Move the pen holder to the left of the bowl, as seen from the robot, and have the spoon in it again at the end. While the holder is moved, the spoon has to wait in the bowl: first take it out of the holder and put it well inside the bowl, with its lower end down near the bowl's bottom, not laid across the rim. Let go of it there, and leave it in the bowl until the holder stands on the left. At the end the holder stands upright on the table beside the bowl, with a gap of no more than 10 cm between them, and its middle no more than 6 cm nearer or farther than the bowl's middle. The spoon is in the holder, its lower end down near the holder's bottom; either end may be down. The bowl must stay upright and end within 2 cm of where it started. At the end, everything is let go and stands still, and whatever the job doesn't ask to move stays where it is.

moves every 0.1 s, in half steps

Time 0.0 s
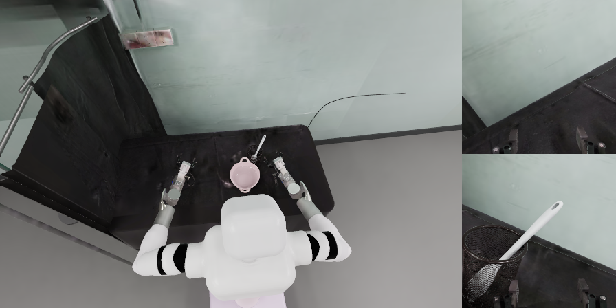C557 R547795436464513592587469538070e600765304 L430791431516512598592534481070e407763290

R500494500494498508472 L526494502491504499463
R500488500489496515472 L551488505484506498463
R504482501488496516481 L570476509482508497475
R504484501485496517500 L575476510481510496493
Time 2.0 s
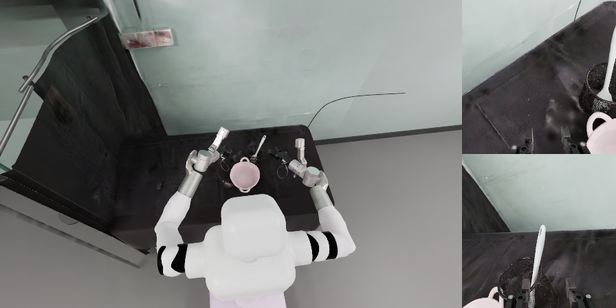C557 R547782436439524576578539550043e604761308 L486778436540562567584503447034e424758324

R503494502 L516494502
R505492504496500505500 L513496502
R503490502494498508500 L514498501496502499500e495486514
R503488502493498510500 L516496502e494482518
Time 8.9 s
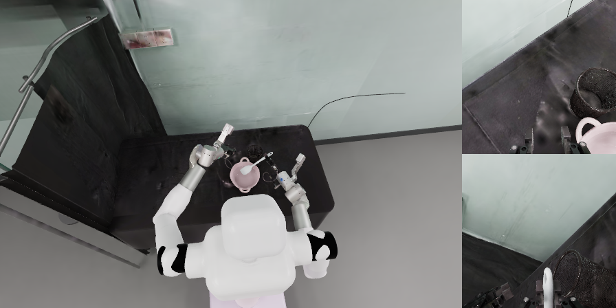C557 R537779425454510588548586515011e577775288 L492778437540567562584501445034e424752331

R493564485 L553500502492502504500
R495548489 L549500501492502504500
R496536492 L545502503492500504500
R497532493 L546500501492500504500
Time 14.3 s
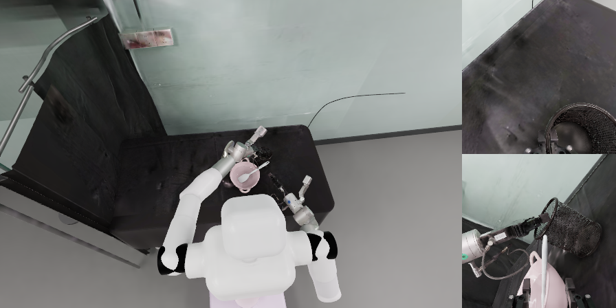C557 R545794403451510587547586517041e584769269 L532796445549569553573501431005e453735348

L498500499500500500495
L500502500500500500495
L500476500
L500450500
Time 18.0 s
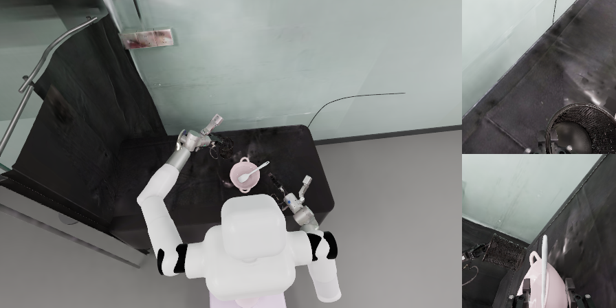C557 R545794403451510587547586517042e584769269 L476778449550569553572501431005e413727342

L439506448
L462506467
L471506462
L471506444
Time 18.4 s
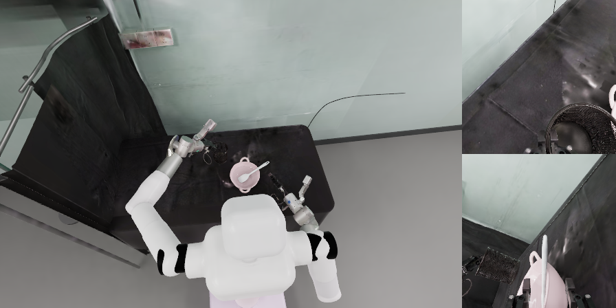C557 R545794403451510587547586517042e584769269 L468778441550569553572501431005e403729334

L457510434
L472508457
L480512456
L483518441
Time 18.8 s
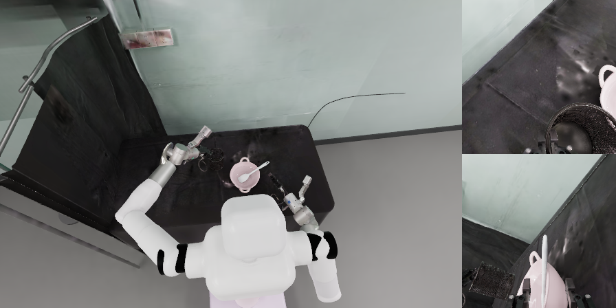C557 R545794403451510587547586517042e584769269 L464779430549569553572501431005e395730325

L477526429
L483536431
L492540440
L495542449
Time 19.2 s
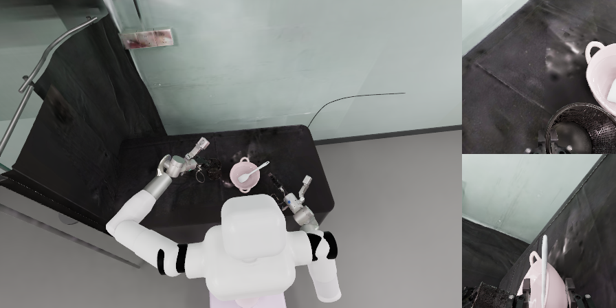C557 R545794403451510587547586517042e584769269 L461785418549569553572501431005e389731316

L496526468
L496528478
L497530483
L497534483
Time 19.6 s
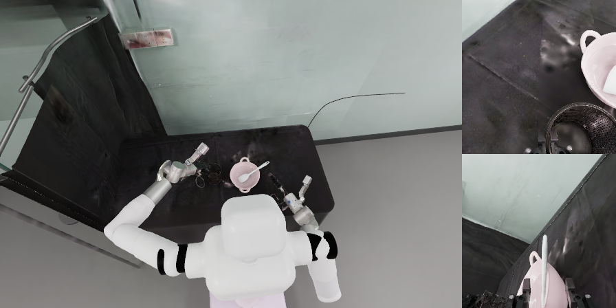C557 R545794403451510587547586517042e584769269 L461790415549569553573501431005e388732312

L498528486
L498524489
L499518492
L496518495
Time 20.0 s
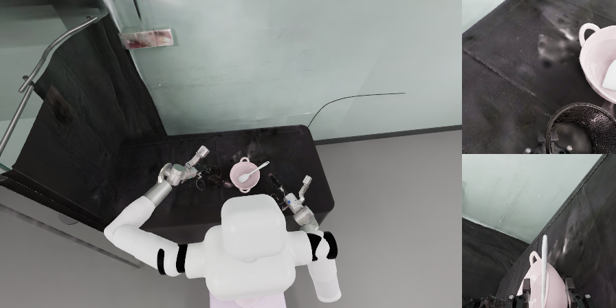C557 R545794403451510587547586517042e584769269 L461793413549569553572501431005e388733312

L497520498
L498522496
L501518496
L501512496
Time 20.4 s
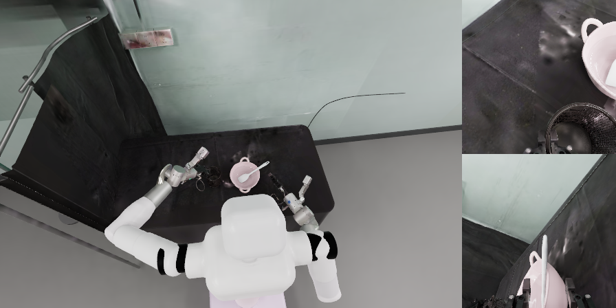C557 R545794403451510587547586517042e584769269 L460796413549569553573501431005e388733311

L500508497
L501506498
L501506498
L501506496
L500504497
L500504497
L500504497
L500504497
L500504497
L500504497
L500504497
L500504497
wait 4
L500502497497498500529
L500502497497498500529
L500496503501500498523
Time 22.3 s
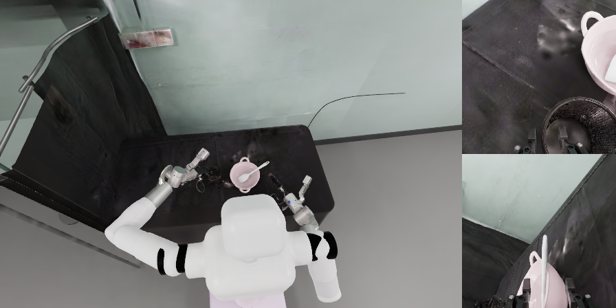C557 R545794403451510587547586517042e584769269 L460797412549570552573500431030e388734311

L501490508504500498506
L498494506
L499494504
L499496502
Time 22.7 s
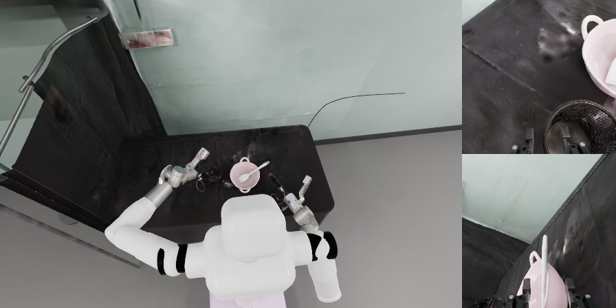C557 R545794403451510587547586517042e584769269 L460797413549570553573501432033e388733311

L497482498
L492466494
R490502517506494505500 L483450490
R480506538513490509500 L473442486
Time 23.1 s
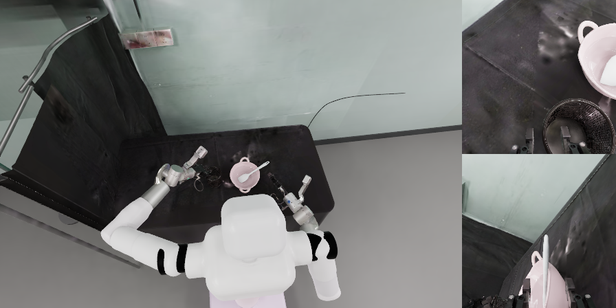C557 R544795404448506586545587521042e584770272 L458790411549570552573500432033e386731309

R474508553516488509500 L457448481
R470506555516488509500 L446456478
R476504547513492507500 L454468482
R477500538505496504500 L461474486
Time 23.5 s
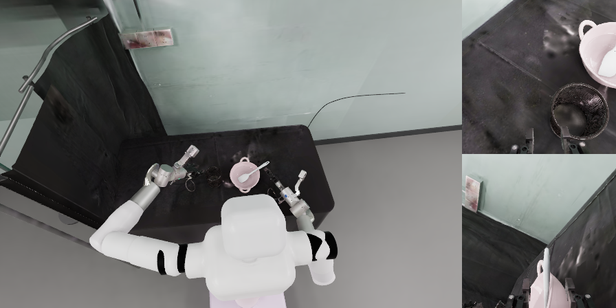C557 R539796413443495582538587532042e583773284 L449782406549570552573500432033e381725302

R478498531503498502500 L466478485
R478496526 L467480488
R482498521502498501500 L474484491
R485496517 L480486493
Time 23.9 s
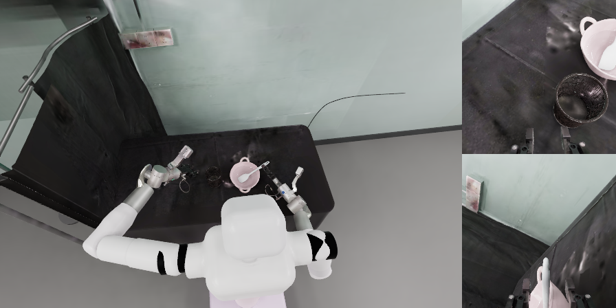C557 R536796418442494581537587533042e581774290 L443779404549570553573500432033e379721298

R489496512 L486490495
R487498511 L490490497
R487500511 L490490497
R487498511 L488490496
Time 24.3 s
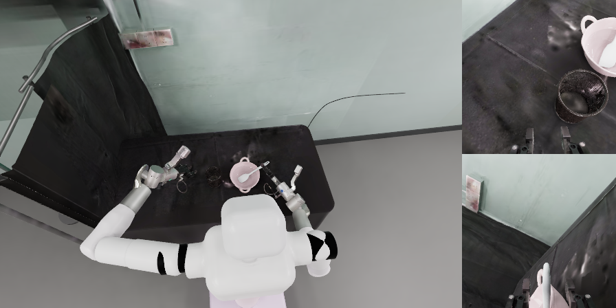C557 R535796420442494581537587533042e581774292 L441778403549570553573500432033e378720296

R489496512 L488490496
R490496510 L491492496
R494498505 L496494499
R496500502 L500496500
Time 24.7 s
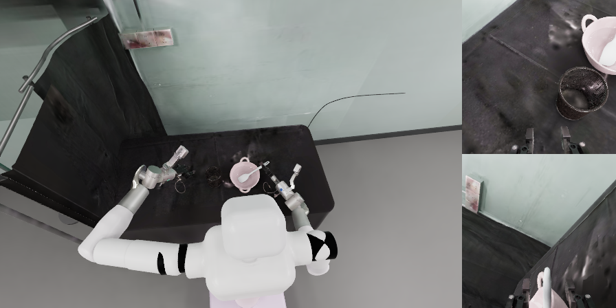C557 R534796421442494581537587533042e580775293 L439777402549570553573500432033e378719295

R494500501
R494498501
R494498501
hold
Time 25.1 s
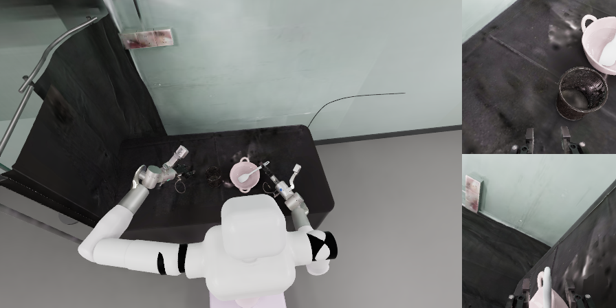C557 R534796421442494581537587533042e580775293 L439777402549570553573501432033e378719295

hold
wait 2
R500500500502500501460
R500500500502500501460
R500500500500498500470
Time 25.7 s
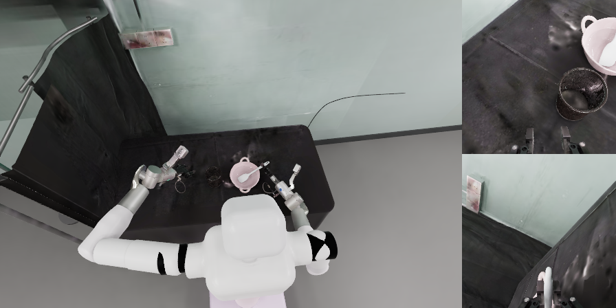C557 R533796421442493581537587534010e580775293 L439777402549569553573501432033e378719295

R500498500500498500490
R502498501500500500491
R502500501500500500491
R499476502504498498491
R498454503507494493491
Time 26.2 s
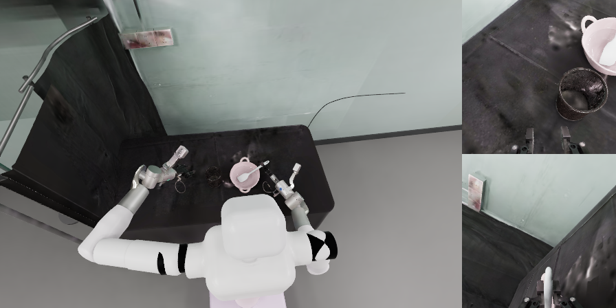C557 R533793422440493580537586536010e581774294 L439777402549569553573501432033e378719295

R488430503511490488491
R479420505515488486491
R457412501520484482491
R440416498521482478491
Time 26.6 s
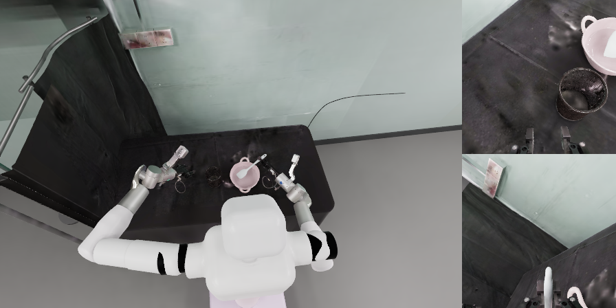C557 R527778422432492573543577548010e585773297 L439777402549569553573501432033e378719295

R426418493522480479491
R421418492522480479491
R418422490522480479491
R419420488524480478491
